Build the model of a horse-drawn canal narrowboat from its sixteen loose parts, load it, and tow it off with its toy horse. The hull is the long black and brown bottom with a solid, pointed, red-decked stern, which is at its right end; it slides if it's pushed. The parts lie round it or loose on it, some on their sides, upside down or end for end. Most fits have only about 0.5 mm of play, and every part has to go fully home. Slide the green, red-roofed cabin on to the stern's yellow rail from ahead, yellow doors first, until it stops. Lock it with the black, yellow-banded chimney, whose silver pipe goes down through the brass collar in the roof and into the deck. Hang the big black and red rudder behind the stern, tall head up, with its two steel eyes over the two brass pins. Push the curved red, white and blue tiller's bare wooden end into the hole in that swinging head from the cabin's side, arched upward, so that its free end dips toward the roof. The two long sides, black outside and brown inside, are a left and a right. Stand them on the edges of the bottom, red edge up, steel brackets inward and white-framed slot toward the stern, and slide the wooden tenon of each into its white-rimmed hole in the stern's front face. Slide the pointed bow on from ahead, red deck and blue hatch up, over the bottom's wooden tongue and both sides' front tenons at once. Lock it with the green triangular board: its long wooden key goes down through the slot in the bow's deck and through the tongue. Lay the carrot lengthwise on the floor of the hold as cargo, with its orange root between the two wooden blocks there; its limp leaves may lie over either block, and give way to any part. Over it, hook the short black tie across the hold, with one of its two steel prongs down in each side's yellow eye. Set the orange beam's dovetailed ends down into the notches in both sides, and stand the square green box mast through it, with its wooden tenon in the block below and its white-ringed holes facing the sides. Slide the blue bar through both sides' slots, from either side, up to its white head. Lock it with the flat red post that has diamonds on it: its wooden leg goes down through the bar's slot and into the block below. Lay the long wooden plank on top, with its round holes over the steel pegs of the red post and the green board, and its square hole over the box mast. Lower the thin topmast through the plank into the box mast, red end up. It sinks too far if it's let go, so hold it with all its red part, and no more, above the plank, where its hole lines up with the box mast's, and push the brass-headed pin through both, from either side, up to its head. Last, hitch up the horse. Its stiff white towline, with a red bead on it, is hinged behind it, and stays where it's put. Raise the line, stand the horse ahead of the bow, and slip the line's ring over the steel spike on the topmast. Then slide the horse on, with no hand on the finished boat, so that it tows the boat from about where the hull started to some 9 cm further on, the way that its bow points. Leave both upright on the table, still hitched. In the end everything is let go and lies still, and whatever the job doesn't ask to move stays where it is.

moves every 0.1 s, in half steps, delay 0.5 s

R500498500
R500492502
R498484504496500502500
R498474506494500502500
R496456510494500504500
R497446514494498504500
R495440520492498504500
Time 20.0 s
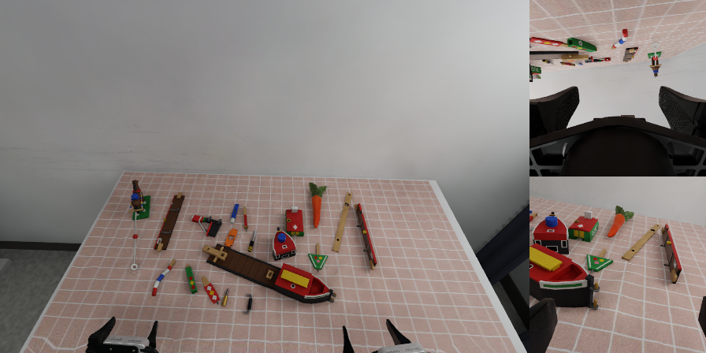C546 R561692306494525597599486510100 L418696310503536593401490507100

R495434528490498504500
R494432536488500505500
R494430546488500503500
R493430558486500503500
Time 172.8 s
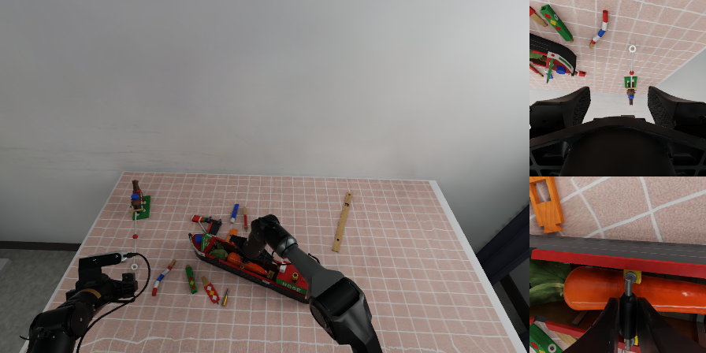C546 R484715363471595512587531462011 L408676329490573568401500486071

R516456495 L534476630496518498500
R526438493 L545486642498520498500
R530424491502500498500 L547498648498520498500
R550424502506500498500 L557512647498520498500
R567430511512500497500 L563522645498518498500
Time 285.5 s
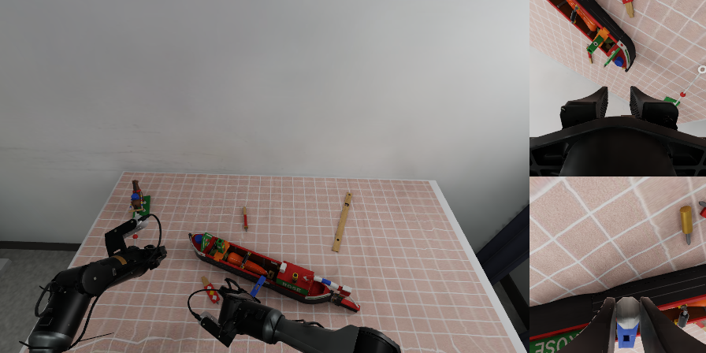C546 R489707324510590543414486550016 L429669340520574564410540482027

R508502510 L486500499504500510500
R510498506 L492498502504498504500
R510498506 L494498502
R510498506 L496498502
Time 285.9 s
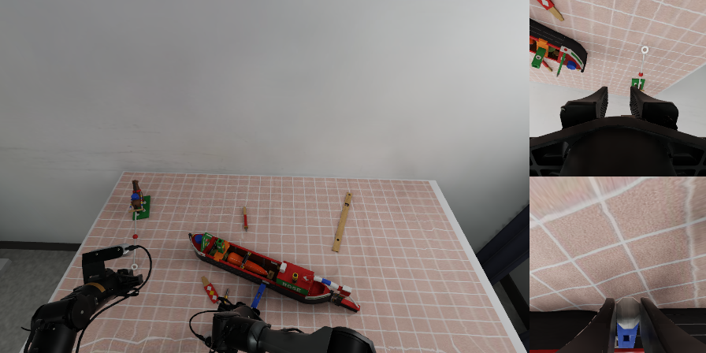C546 R491718322521587545409501541016 L411675330495574567401507485027

R508498506 L496500502
R506496504
R502496502
R502498500
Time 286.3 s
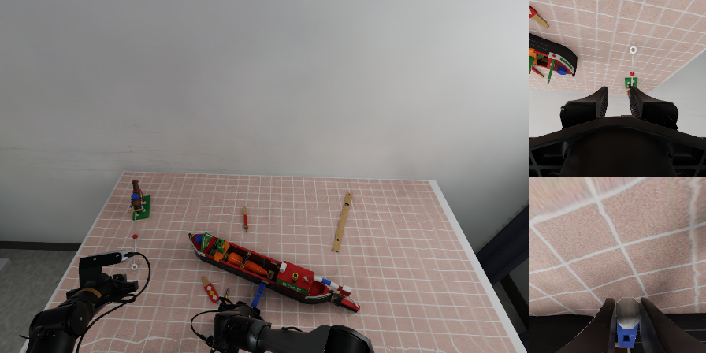C546 R491719323520587546408500539016 L408676329491574567401501486027

hold
hold
hold
R502498500
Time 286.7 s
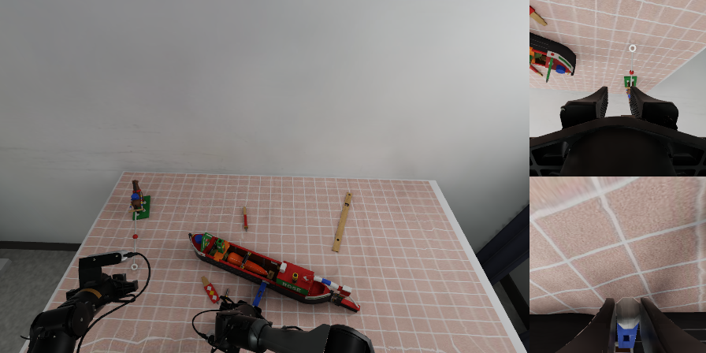C546 R492719324521586546408501540016 L408676329490573568401500485027

R504498502498502498490
R504498502
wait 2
R494500498
R494500498
R496500498
hold
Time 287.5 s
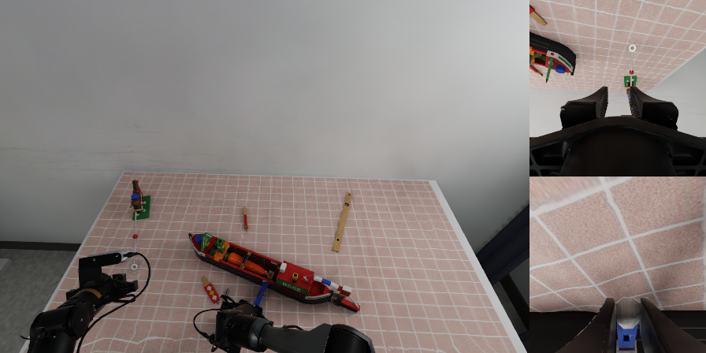C546 R493719324522586546409502541016 L408676329490573568401501485027

hold
hold
R500500502
hold
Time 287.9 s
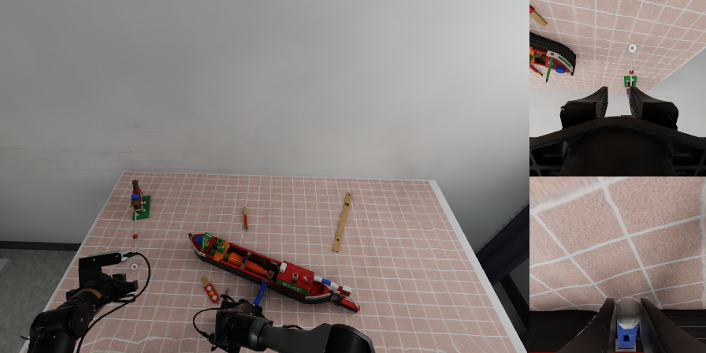C546 R492719325522586546409501541016 L408676329490573568401501485027

R502500506500498500490
R502500508
R502502510
R502502510
R503502512
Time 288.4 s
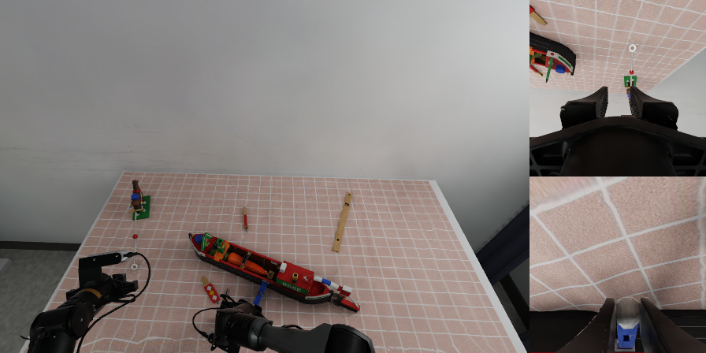C546 R492718324521587545409501541016 L408676329490573568401501485027

R503502514
R503502512
R500502508
R498502506
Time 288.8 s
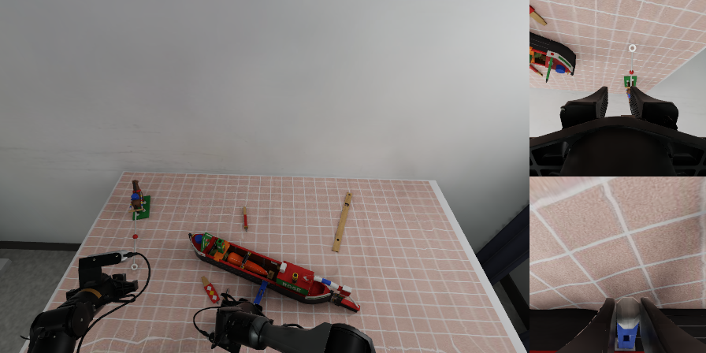C546 R493718325522587545408502540016 L408676329490573568401501485027

R498502504
R498502504
R498502504
R498502504
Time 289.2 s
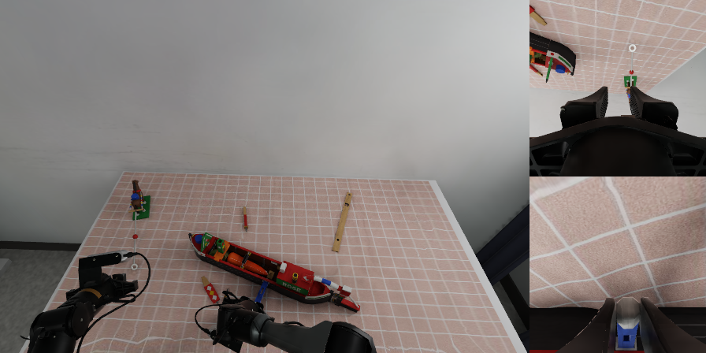C546 R493719326522587545409502541016 L408676329490573568401501485027

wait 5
R505500512
R509500524
R514500533
R516500537
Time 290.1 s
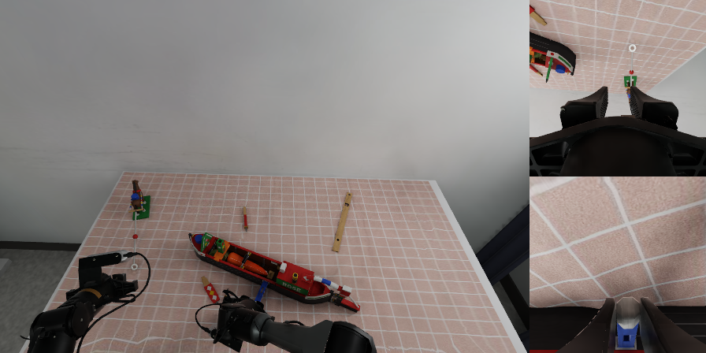C546 R493719327522587545409502541016 L408676329490573568401501485027

R514498537502500500490
R512500533
R507500526
R505498522
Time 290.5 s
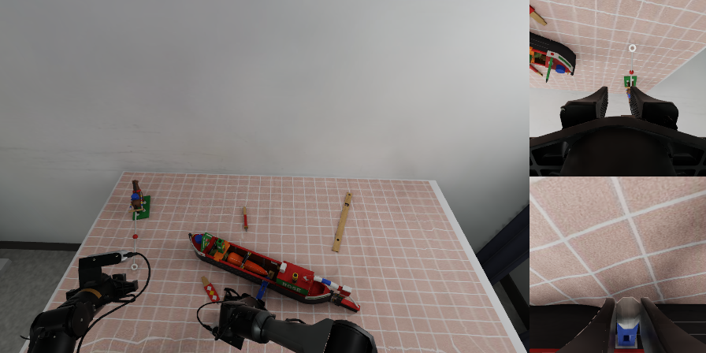C546 R494719329521587545408502540016 L408676329490573568401501485027

R505498520
R505500518
R505500516
R505500516
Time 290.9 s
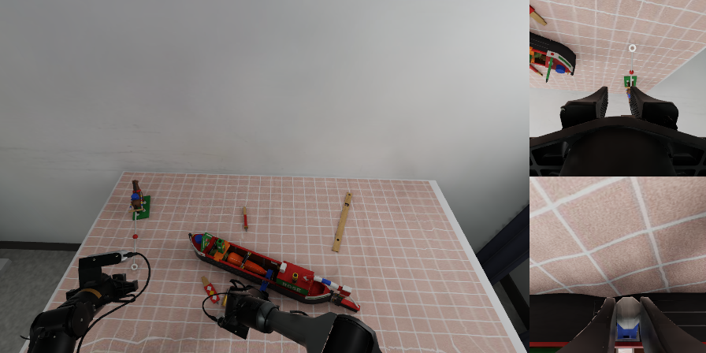C546 R497719335521586546408501540016 L408676329490573568401501485027

R505500516
R505500514
R502500508
R500500504
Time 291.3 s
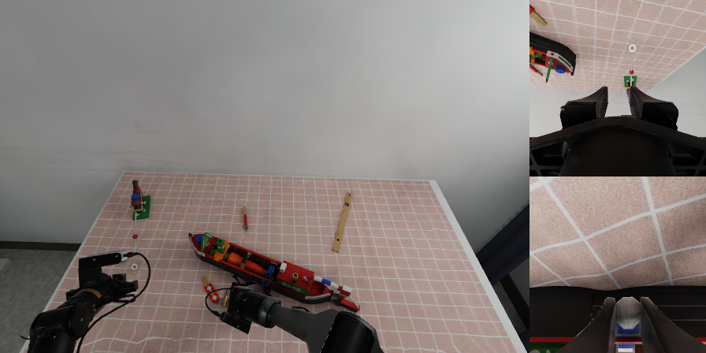C546 R498719338521586546408501540016 L408676329490573568401501485027

hold
hold
hold
hold
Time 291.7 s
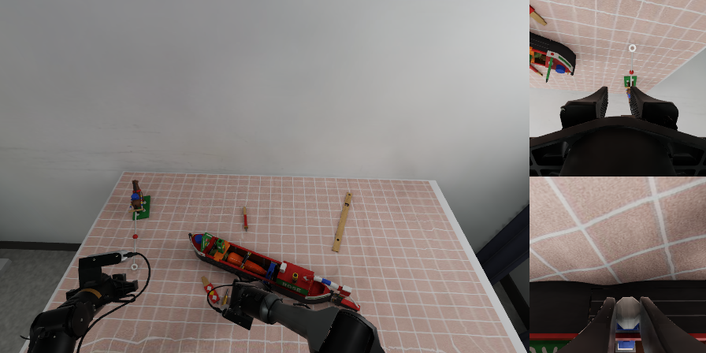C546 R499719340521586546408501540016 L408676329490573568401501485027

hold
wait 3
R500500504
R502500508
R504500510
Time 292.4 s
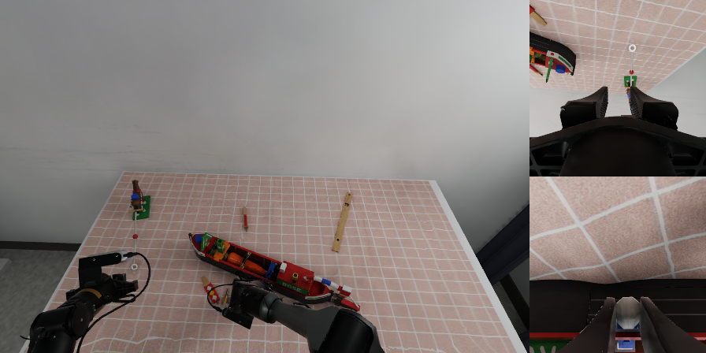C546 R499719340522586546408501540016 L408676329490573568401501485027

R505500512
R507500512502500500490
R507500516
R507500514
R507500512
R507500512
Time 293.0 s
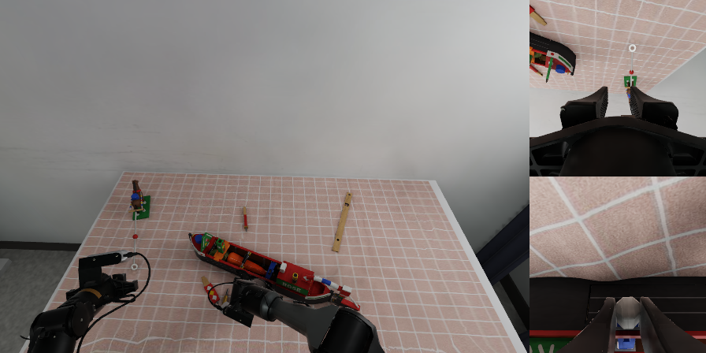C546 R500719341522586546409502540016 L408676329490573568401501485027

R507500512
R507500512
R507500512
R507500512
R504500510
R506500510
R506500510
R506500510
R504500510
R504500510
R506500510
R504500510
R504498508500500500490
R502494508498500502490
R504494506500498500490
R502496502502496500490
R502498502506496498490
R504500500508494498490
R502502502508498496490
R500504502508500496490
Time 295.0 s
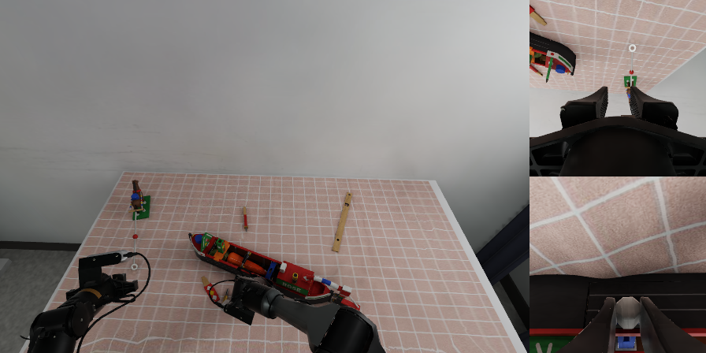C546 R500719342521587545409501541016 L408676329490573568401501485027

R500502502504504496490
R500504504502506498490
R500500506498506500490
R500498508496506500490
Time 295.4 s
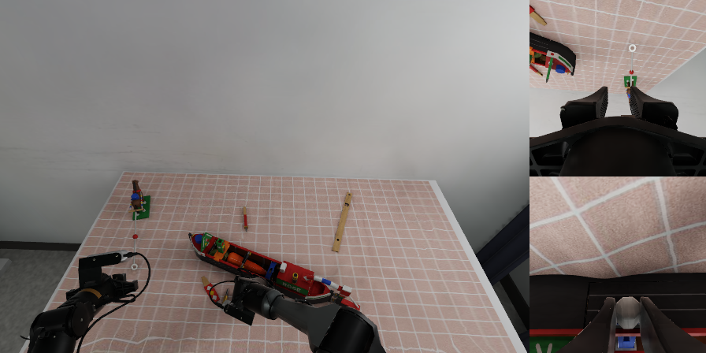C546 R500719342521586546409501540016 L408676329490573568401501485027

R502498506498500500490
R502498506502494500490
R502500506
R502500504
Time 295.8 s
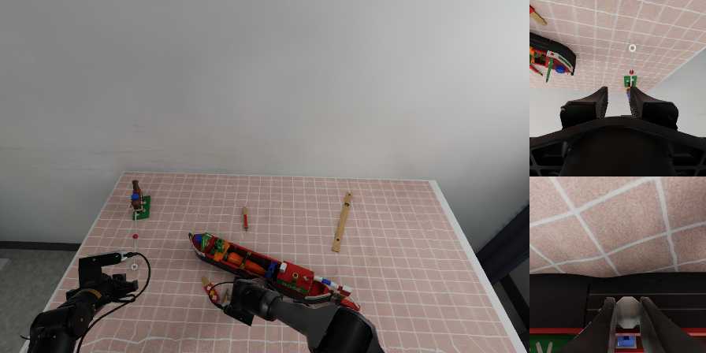C546 R500719342523585547409502541016 L408676329490573568401501485027

R502498506
R502498506
R502500504
R502500504
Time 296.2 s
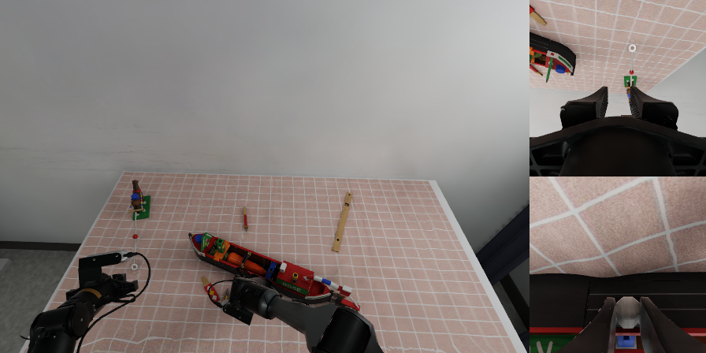C546 R500719342523586546409502542016 L408676329490573568401501485027

R502500504
R502498504
R502500504
R502500504
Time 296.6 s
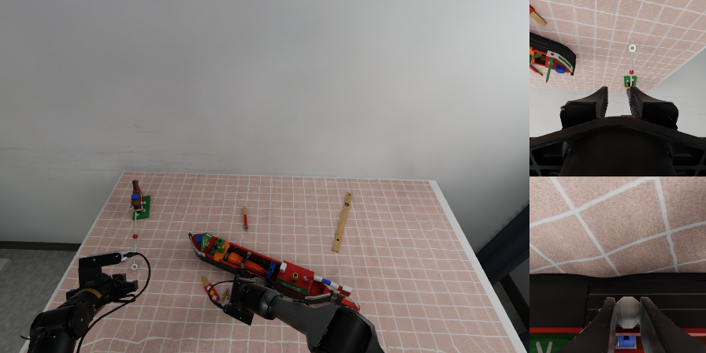C546 R500719342523586546409502541016 L408676329490573568401501485027

R502498504
R502498504
R502500504
R498498500500500500516 L508504510494516510500
R496496496498500500516 L517512519487530521500
R493474488500500500512 L525514527483544531500
R487452473 L530518531480552535500
R486434467498506504500 L534522532476560539506
R488422465498508506500 L538526534474564541506
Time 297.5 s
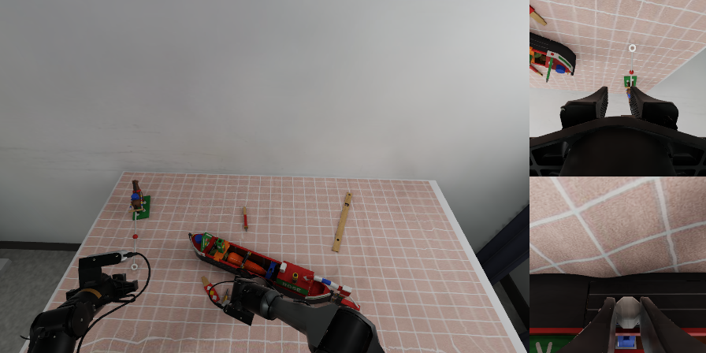C546 R500719342522586546409502541017 L408676329490573568401500485027

R505424480501520518500 L542530534474568541505
R520430493503532528500 L544532534476570541500
R534430504504542538500 L546536532476574541500
R547430514506550544500 L548534532476574541500
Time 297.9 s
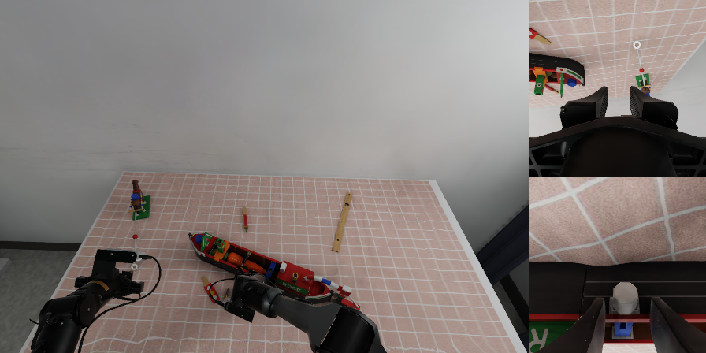C546 R500715344522585548408501540030 L411677333494576564402484509028

R555428513506556548500 L549538528476576541500
R557426513509560552500 L549540526478576539500
R565424511509564558500 L551542524478576537506
R569424509511566560500 L553544521478576537506
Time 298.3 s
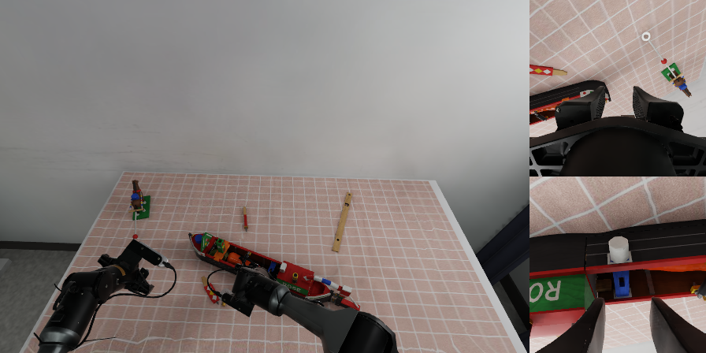C546 R501703344518585549412491547030 L418682339498584555419467548034

R574426504511566562500 L553546517478576535505
R576428500511566562500 L553546515478578535500
R578434492511566564500 L555548513478578535500
R578438488511566564500 L555550509478578533500
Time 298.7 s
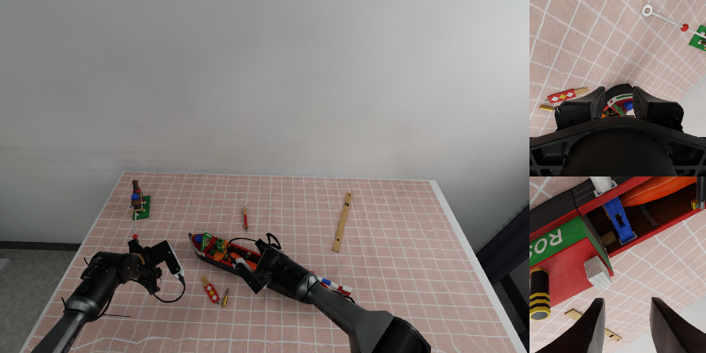C546 R512691350512585551436467569030 L425688344500589545455460580035

R579446480511568564500 L554554505478580533500
R579452474511568564500 L554554503478580531500
R578460464511566564500 L550552500479576529500
R578468458511566564500 L548550498479572527500
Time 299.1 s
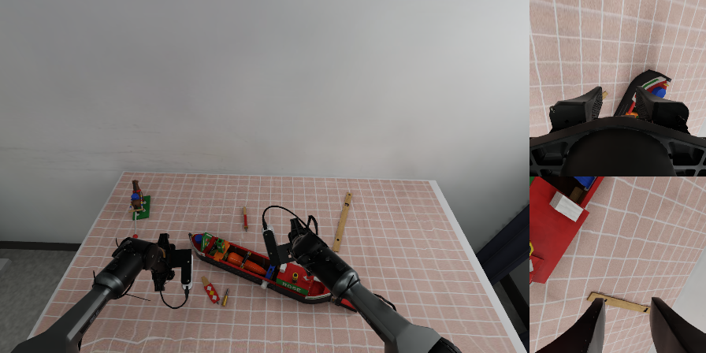C546 R527678354506583556478446581030 L434695348500594535501465594041

R576478450511566564500 L542548494479566525500
R573486446511568564500 L540546494481560523500
R567498439511568564500 L526550495485544517500
R563506433511568564500 L516554495489530513500
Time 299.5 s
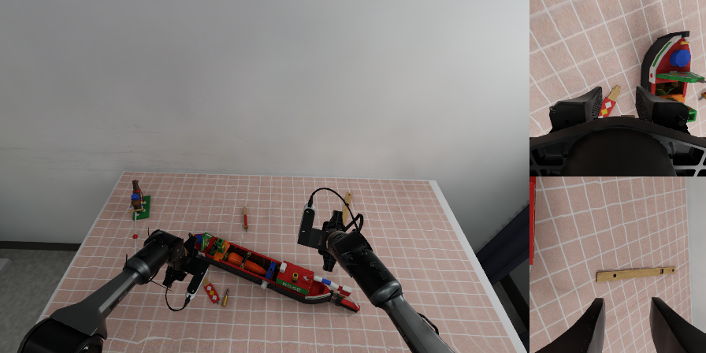C546 R544669353504578562527439575030 L443703350497597525546479586041

R557518429511566562500 L506538496492516506500
R550526427511566562500 L504522498496508504500
R539534430511560558500 L502512496496504502500
R531538432511558556500 L500512492496504504500
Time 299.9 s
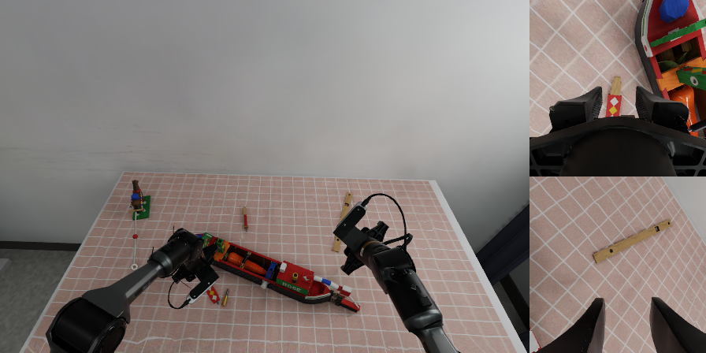C546 R561665346506574567570449550030 L451711351493598518575493565041

R521544437508552550500 L500512492494504504500
R513550439506548546500 L500512492494502502500
R500534460504530534500 L500508494
R489516483503514522500 L502504496
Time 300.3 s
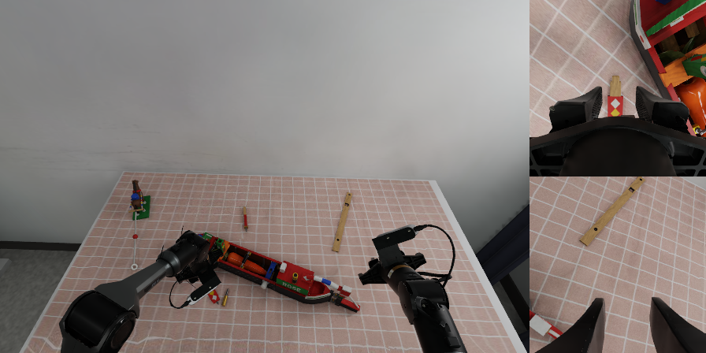C546 R574668335512572568594470515030 L452715351492598517581497559041

R484502497505504514500
R482498499504500510500
R482500499502500510500
R482500499500500510500
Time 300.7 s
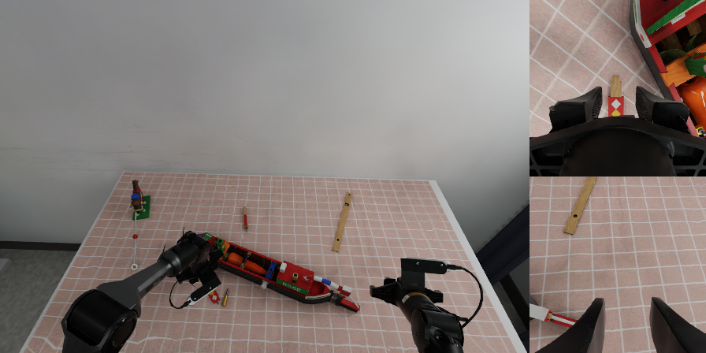C546 R581676324517573566598492484030 L452716351491598516582498558041

R486500499500500508500
R490502498
R492502498
R496502498
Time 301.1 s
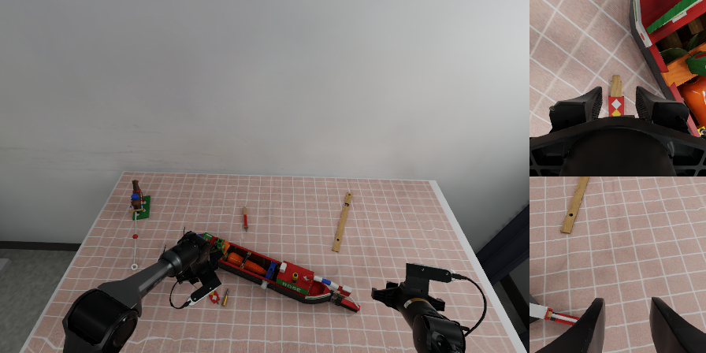C546 R581677323517573567598496480030 L452716351491598515582498558041

hold
hold
hold
hold
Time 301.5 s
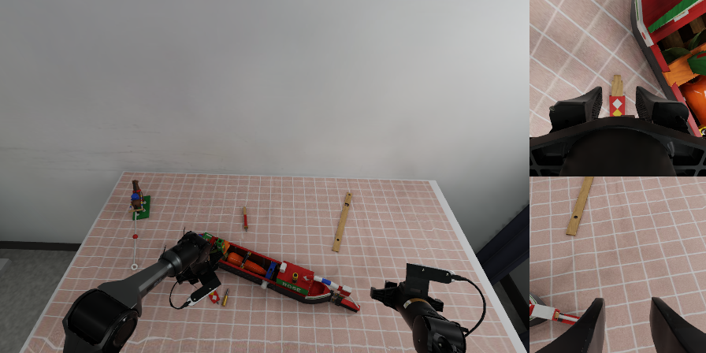C546 R580676323515572567598499479030 L452716350491598515582499558041

L498524504
L494550506
L494556508
L494554508
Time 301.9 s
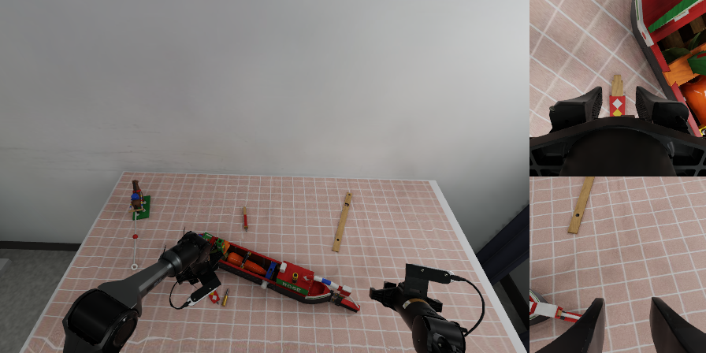C546 R579677323514573567598500479030 L452716350491598515582499558041

L494538506
L492526506
L492514504
L492508502
L492506500
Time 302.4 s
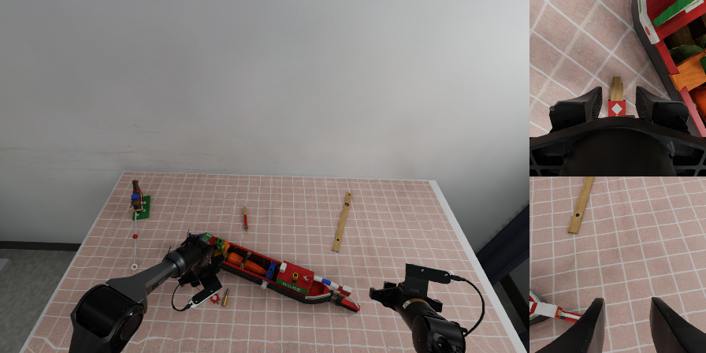C546 R579677323514573567598500479030 L452723351491599514582499557041

L492504500
L492504500
L492504500
L492504500
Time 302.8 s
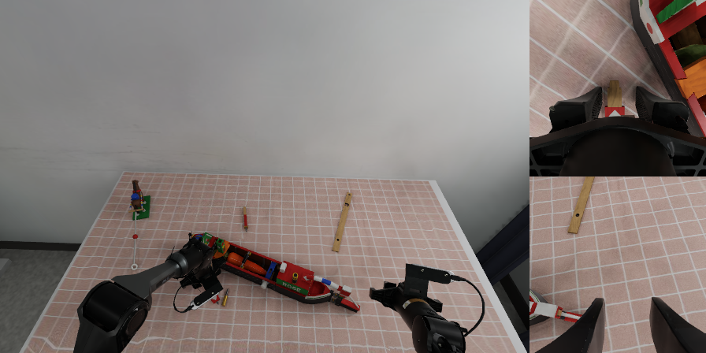C546 R579677323514573567598500479030 L452727351492599514582499557041

L492504500
L494504500502498502460
L494504500500498502460
L500504500500500500474
L504502500500500500483
L504502500500500500483
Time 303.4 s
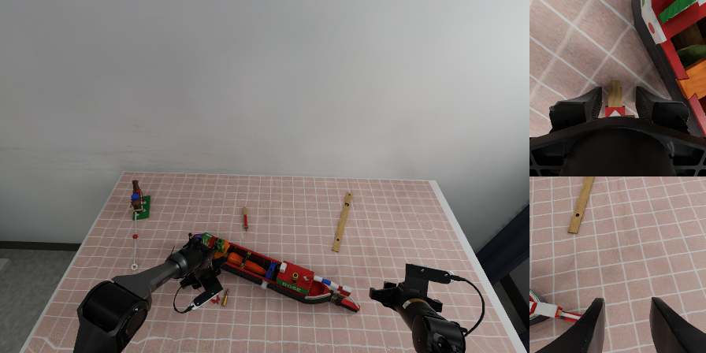C546 R579677323514573567598500479030 L452727351492599514582499557041

L504502500500500500483
L504486500
L504468500500500498490
L504448500
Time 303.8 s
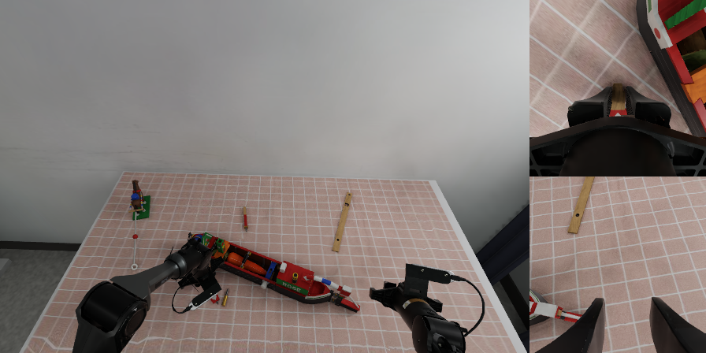C546 R579677323514573567598500479030 L451727351490598515582500558017

L504430502
L504436502
L504454500
L504470500
L504476500
L504476500
L504476502
L504478502
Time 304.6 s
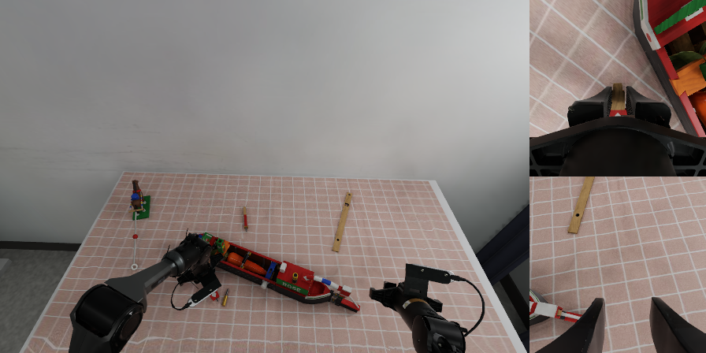C546 R579677323514573567598500479030 L451721351490599514581500558017

L502486502
L500494500
hold
hold
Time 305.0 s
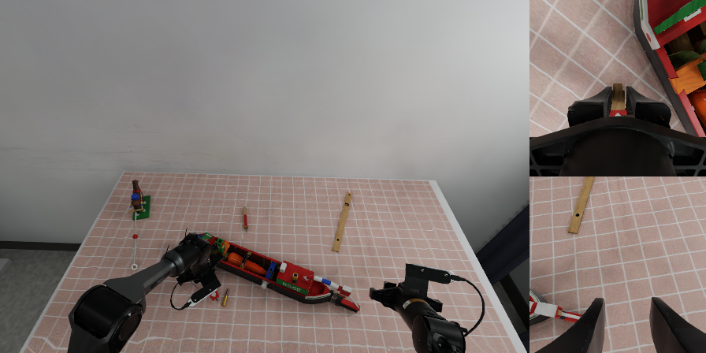C546 R579677323514573567598500479030 L451720351490599514581500558017

hold
R477496519503504518500 L502462500
R456492540506510536500 L502424502
R431486561505518558506 L517406513508496494490
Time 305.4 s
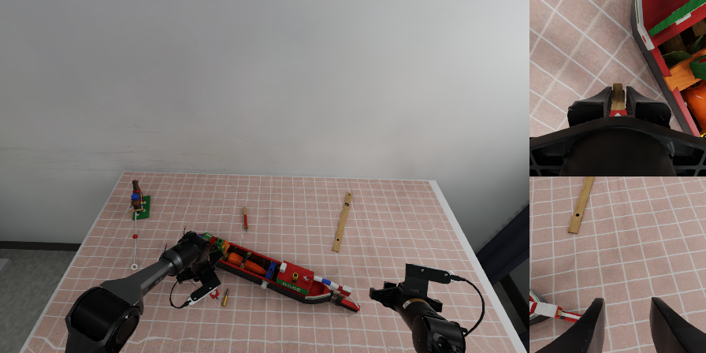C546 R579677323514573567598500479030 L451718351491598515582499558017

R419488572503522570506 L529410523515494487490
R410486577500526576506 L552418541523488475490
R404486577498528578500 L571422557530482466490
R398486575492530578500 L593416567534476456490
R395486573488530579500 L608408575537474448490
R393490569484530579506 L620402572535470440490
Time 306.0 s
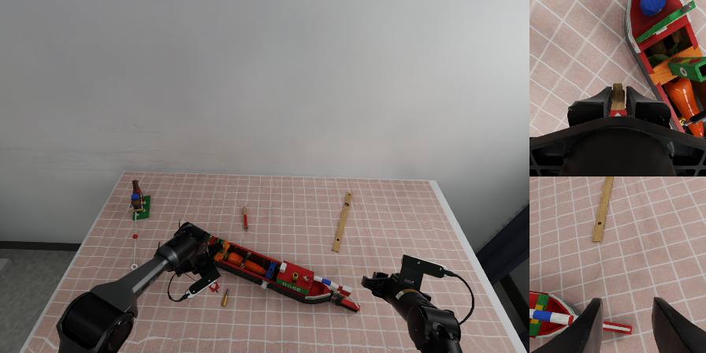C546 R572675329503573568595520475035 L453706353493598518581496558017

R393492567480532577506 L625404568531468434490
R389494562474532575500 L631430550516462427490
R389496560472532575500 L632458538504460424490
R390500551467530572500 L615512514489460432490
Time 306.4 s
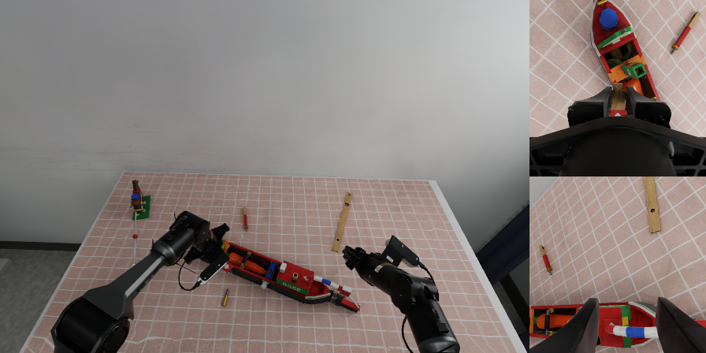C546 R555673341482573566573555460039 L464693362507594533572472563017

R390502547465530568500 L596552499477462441490
R400502539467526560500 L558552497480474463490
R412504534469524554500 L528538501487486481490
R445502523480516535500 L510520504496492492490
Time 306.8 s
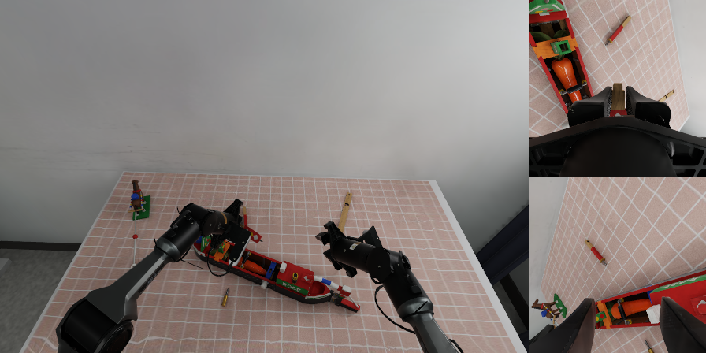C546 R537672352462569562538572442044 L483678371531580551544440567017

R475502513489510519500 L506510506500496496490
R492500506496504506500 L504510506
R498500504 L504510506
R500502504 L504510504
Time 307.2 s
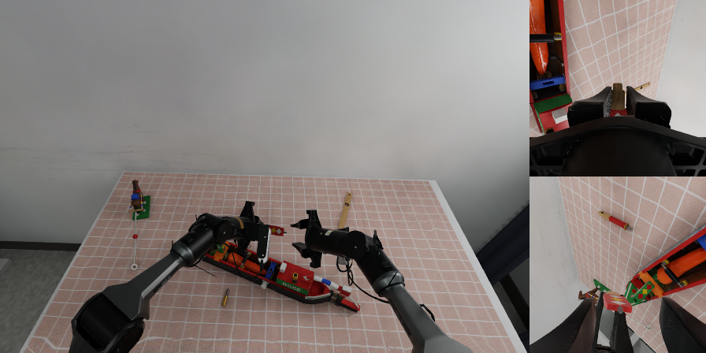C546 R519673359448564556502567426044 L497682371544574551514439578017

R500502504 L502510502
R500502504 L502506500
hold
hold
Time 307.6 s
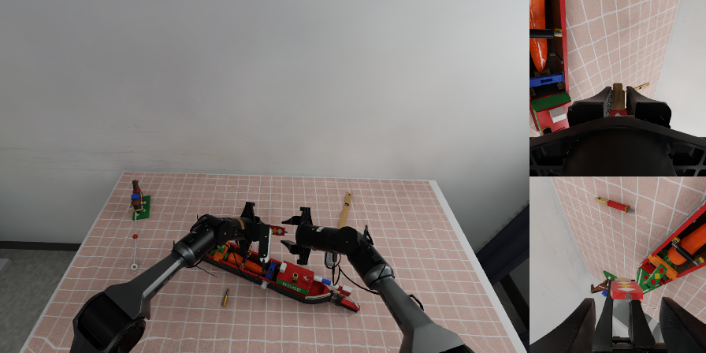C546 R514673361444562555492562422044 L498683371545573551511439578017

hold
hold
R492512508500502500500
R487520513498504498500
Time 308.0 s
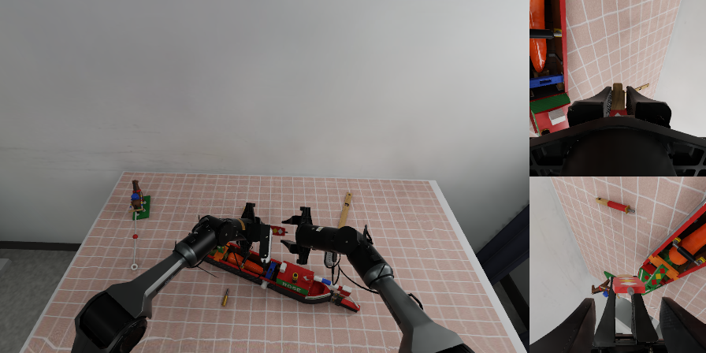C546 R514673361444562555491561422044 L498684372545573551510439578017

R483526517
R485522513498504498500
R489518513
R491514510
R491512510
R490512508
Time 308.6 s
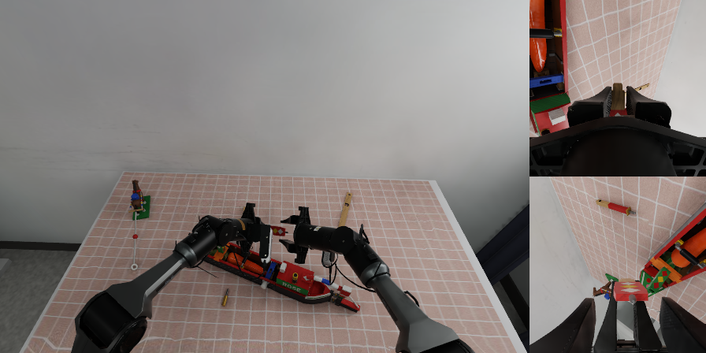C546 R512675363444562555489561421044 L498684372545573551510439578017

R490510508
R490510506
R494506504
R498504502
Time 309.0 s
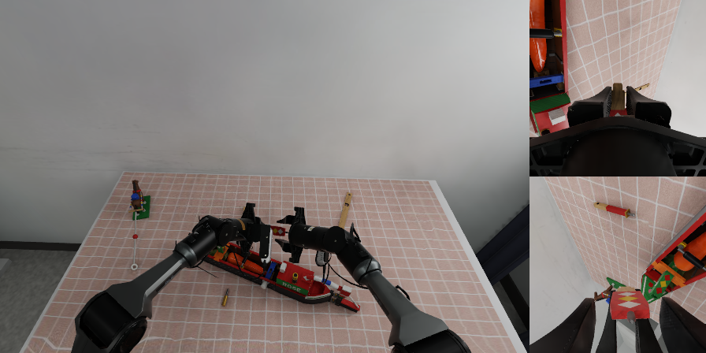C546 R510678365445562556487560421044 L498684372545573551510439578017

hold
hold
hold
hold
